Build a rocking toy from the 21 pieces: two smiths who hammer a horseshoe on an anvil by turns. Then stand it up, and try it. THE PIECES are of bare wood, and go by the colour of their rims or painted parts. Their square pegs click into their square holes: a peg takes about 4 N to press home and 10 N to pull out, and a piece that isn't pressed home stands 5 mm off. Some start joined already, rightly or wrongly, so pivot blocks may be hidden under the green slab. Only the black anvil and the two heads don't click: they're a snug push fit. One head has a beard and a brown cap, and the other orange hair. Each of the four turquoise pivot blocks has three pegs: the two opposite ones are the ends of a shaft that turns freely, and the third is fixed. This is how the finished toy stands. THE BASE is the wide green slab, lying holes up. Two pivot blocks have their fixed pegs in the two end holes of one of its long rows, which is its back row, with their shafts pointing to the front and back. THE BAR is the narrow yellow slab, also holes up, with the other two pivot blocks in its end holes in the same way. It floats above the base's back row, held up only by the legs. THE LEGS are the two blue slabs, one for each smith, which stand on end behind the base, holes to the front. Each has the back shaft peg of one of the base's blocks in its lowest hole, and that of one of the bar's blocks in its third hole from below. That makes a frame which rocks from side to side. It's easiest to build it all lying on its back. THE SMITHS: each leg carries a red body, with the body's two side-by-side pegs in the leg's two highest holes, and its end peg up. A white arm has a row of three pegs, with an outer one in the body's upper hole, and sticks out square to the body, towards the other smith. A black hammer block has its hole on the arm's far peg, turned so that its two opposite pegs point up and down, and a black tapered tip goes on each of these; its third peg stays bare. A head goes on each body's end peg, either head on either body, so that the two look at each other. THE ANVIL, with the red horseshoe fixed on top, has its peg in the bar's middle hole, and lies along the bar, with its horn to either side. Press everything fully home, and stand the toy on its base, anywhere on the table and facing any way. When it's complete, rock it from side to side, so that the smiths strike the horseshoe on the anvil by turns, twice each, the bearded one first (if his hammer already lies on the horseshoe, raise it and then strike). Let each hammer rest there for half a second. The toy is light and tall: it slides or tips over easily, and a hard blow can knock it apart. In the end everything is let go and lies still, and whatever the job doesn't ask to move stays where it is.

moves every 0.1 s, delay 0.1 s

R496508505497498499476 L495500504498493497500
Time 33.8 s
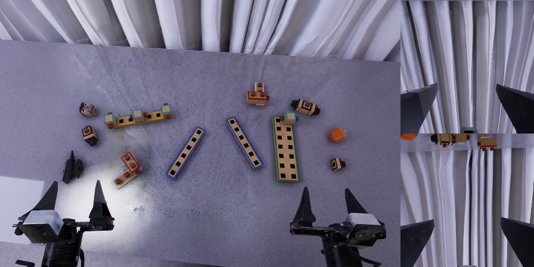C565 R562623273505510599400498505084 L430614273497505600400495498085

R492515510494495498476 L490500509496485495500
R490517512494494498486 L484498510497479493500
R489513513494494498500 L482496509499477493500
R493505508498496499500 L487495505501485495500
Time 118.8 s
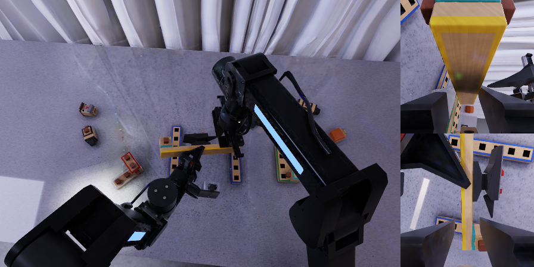C565 R507643305480597488481509598030 L496649303547523585521403514031

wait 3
R500507501498499500500
R499513501497499501500
R498516499
R496513498
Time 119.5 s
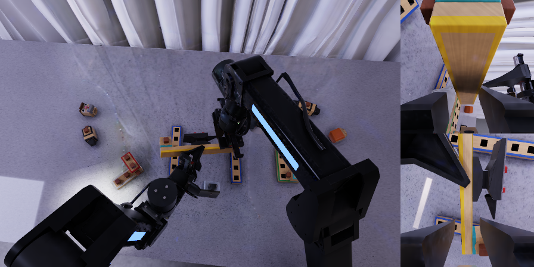C565 R508648305481597484481512597030 L496648303547522585520403514031

R494511499
R494507499
R494505499
R495502500
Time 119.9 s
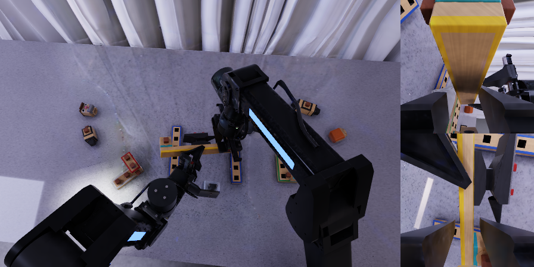C565 R507653304481597484480512597030 L496648303547522585520403514031

R495501500
R495503499
R495502499
R495500500
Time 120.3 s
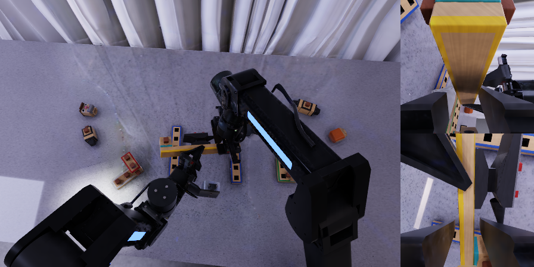C565 R507655304481597484480512597030 L496648303547522585520403514031

R495498500501500502476
R496498499501500502476
R496497499501500502488
R496497500501500501492
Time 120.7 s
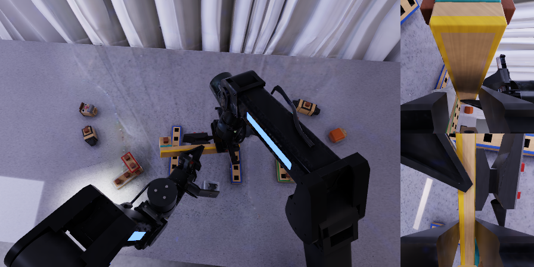C565 R507655304481597485480512597015 L496648303547523586520403514031

R496497500500500501492
R496497500500500501492
R497498500
R497499499
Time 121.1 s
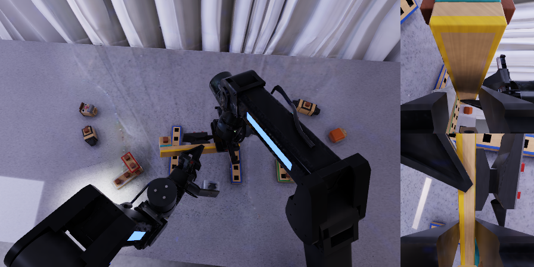C565 R507655304481597485480511597015 L496648303546522586520403514031

R497499499
R497499499
R497499499
R498499499
R498499499
R498499499
R498499499
R498499499
hold
R498499499
R498499499
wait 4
L500501500500500500523
L500500501500500500523
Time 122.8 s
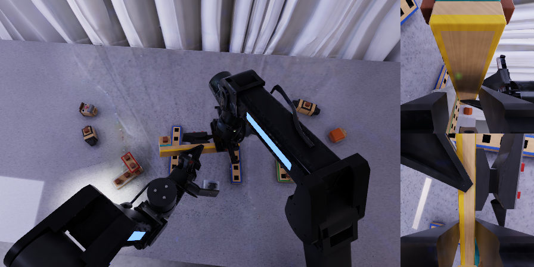C565 R505654304479596484481512597015 L496648304546522586520403514037

R503501501 L499500500500500500517
R511504505503499495490 L498500501
R511503505503500495490 L498500501
R507502505503500497490 L498499501
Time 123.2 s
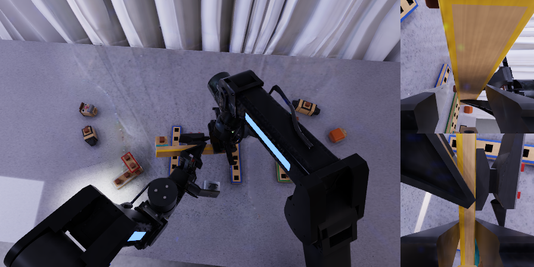C565 R505655303479596484481512597015 L496648303547522585520403514053

R503500503 L498499501
L498499501
hold
hold
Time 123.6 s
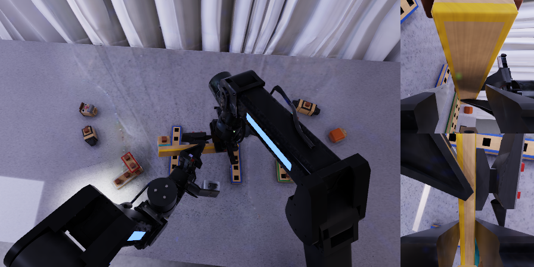C565 R505655304480597485481511598015 L496648303547522586520403514053

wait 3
L496499493
L492497486
L489494479
L487491475
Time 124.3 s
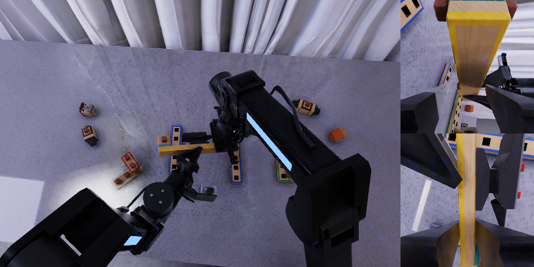C565 R506655304480597485481511598015 L493648299547523585520403515053

L478488483498498497500
L470484493497496495500
L467486498495496494500
R501503498501502498490 L467492496493497494500
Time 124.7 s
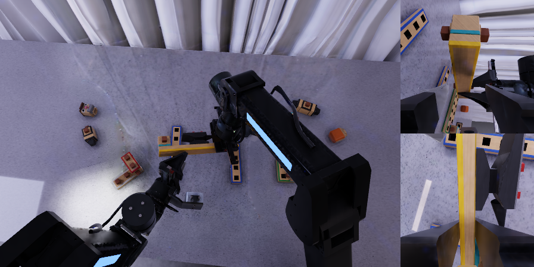C565 R506655304480597485481511598015 L482641295543522588515403517053

R503506496503504495490 L467494496492497494500
R503507495504506494490 L467495496493496494500
R502506496504506494490 L467497495493496494500
R503506497504506495490 L466499495492497494500
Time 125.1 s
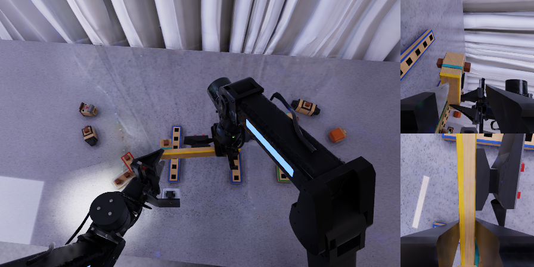C565 R507657302486598489486509599015 L467638295539525589506403525053

R504507497504506494490 L467499495492497493500
R504507497504506494490 L467500495492497493500
R503507496505506494490 L466501495492497493500
R503506496505506494490 L467501495492497493500
